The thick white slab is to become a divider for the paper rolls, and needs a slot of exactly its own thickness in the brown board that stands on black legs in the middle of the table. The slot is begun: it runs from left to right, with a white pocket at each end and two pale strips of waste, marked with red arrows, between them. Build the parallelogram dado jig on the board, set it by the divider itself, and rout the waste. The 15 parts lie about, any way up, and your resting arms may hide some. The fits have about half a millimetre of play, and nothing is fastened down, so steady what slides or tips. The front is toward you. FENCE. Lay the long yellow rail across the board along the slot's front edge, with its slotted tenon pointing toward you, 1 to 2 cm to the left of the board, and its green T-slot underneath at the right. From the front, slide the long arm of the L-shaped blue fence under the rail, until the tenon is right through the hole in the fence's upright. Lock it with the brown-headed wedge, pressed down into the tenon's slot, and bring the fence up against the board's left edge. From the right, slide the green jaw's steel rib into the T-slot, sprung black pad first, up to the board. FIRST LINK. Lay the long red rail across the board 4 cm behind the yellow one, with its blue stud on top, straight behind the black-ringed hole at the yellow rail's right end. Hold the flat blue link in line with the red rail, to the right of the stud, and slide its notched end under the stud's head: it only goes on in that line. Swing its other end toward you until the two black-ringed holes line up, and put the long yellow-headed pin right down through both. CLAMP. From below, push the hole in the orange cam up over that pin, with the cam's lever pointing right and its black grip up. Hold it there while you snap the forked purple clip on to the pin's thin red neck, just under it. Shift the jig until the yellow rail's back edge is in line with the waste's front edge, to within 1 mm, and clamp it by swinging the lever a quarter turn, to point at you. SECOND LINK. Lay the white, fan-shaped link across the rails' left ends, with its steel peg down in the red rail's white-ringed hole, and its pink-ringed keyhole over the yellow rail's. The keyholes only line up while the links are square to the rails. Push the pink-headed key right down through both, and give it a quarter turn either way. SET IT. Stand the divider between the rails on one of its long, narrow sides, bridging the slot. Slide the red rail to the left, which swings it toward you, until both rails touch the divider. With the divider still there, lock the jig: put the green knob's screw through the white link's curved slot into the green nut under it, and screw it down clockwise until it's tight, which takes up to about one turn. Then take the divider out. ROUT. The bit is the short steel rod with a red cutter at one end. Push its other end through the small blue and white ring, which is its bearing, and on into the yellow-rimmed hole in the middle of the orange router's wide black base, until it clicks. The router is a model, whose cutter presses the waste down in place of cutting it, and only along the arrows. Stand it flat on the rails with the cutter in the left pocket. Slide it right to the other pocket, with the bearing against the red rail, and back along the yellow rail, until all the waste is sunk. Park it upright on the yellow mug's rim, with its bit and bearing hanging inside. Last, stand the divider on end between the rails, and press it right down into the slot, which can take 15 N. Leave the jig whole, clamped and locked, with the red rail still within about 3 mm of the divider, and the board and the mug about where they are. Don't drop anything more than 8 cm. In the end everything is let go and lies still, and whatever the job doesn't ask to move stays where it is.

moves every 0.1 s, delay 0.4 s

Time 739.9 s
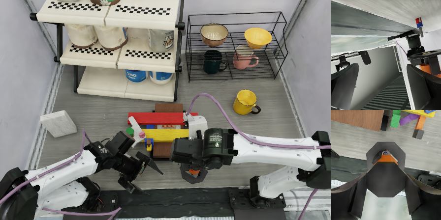C558 R523695320493586550598496520058 L489720306566572480550477583080

R494507500500500503490
R494507500500500503490
R495506500
R496506500
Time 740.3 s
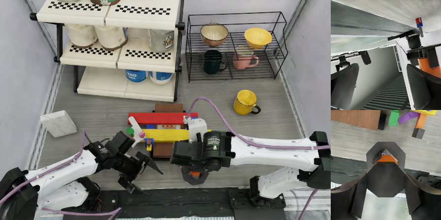C558 R524699319494586550598495520058 L489720306566572480550477583080

R495505500
R495505500
R496505500
R496504500
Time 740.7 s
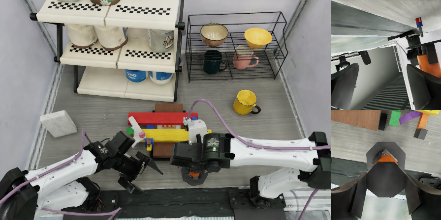C558 R524701319494586550598495520058 L489720306566572480550477583080

R496503500
R496501499
R496501499
R497501500
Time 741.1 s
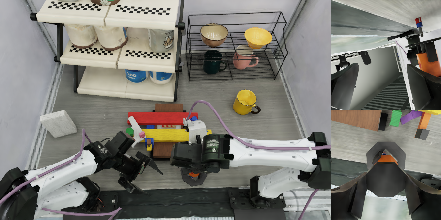C558 R523703319493586550598496520058 L489720306566572480550476583080

R497501500
R498501500
hold
hold
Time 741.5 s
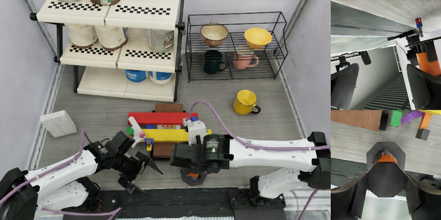C558 R523703319493586550598496520058 L489720306566572480550476583080

hold
hold
hold
hold
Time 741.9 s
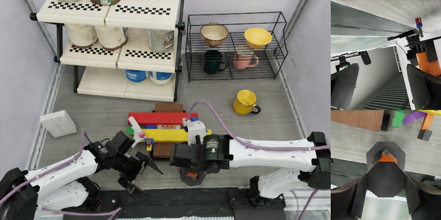C558 R522703320492586550598497520058 L489720306566572480550476583080

R501501499
R501502499
R501502499
R500502499
R500502499
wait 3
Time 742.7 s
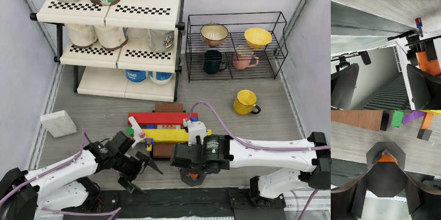C558 R523704319492586550598497520058 L489720306566572480550476583080

hold
R498500500
hold
hold
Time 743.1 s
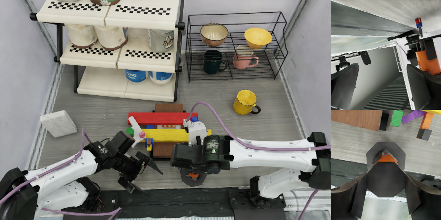C558 R523704319492586550598497520058 L489720306566572480550476583080

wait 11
R498501500
hold
R499501500
R499501500
R499501500
R500502500
R500503500
R501504500
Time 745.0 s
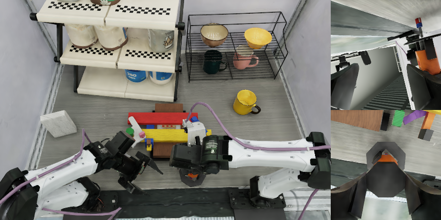C558 R522704319492586550598497520058 L489720306566572480550476583080

R501505500
R502505500
R503506500
R504506500
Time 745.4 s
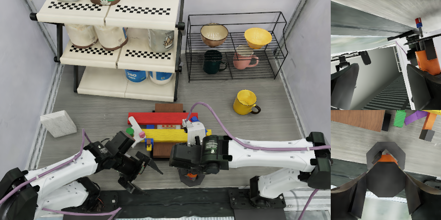C558 R522704319491586550598498520058 L489720306566572480550476583080

R504506500
R504505500
R504505500
R503504500
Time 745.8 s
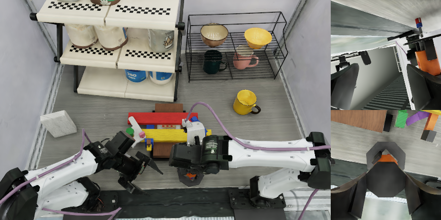C558 R521704320491586550598499520058 L489720306566572480550476583080

R502502500
R502502500
R502502500
R502502500
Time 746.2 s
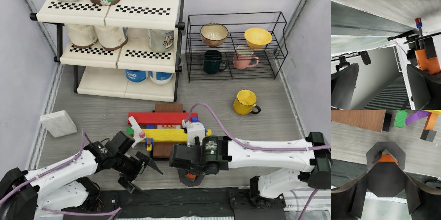C558 R522705319491586550598498520058 L489720306566572480550476583080

R502502499
R502502499
R502502500
R502502500
R502502500
R501502499
R502501500
R502499500500500500490
R502499500500499499490
R502499499501498499490
R502499500501496498490
R503499500501496497490
R503500501501496497490
R503500500500497497490
R503500500
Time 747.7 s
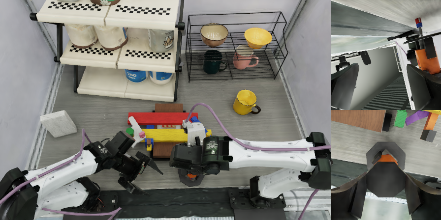C558 R522705319491586550598499521058 L489720306566572480550476583080

R504500500
R504500500
R503500500
R503500499
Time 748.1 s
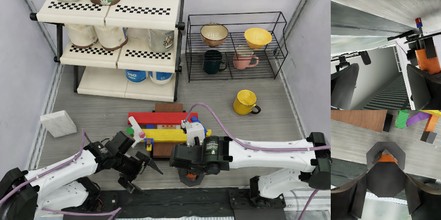C558 R522705320490586551597498523058 L489720306566572480550476583080

R503500499
R503500499
R502500500
R502499499
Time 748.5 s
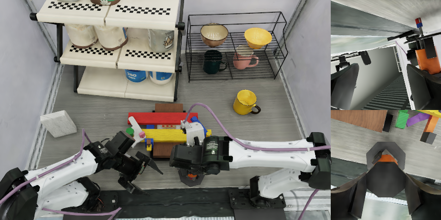C558 R522705320490586551597497525058 L489720306566572480550476583080

R501499499
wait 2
R501497500500501501490
R502495500500501502490
R501495500
R500494500501501503490
R498494500501500504490
R494494501501501506490
R492493502501501507490
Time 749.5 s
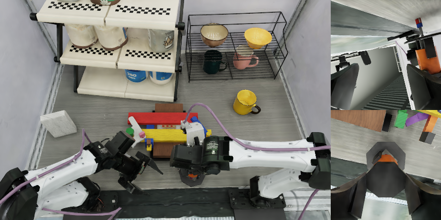C558 R523705319491586550597496525058 L489720306566572480550476583080

R490492502501501508490
R489492501501501508490
R490492502501501507490
R492494502501501505490
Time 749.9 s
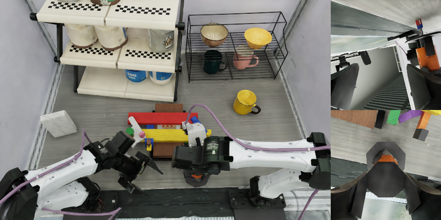C558 R525706319494586550596492525058 L489720306566572480550476583080

R495496502501501503490
R496497501
R498497501
R499498501
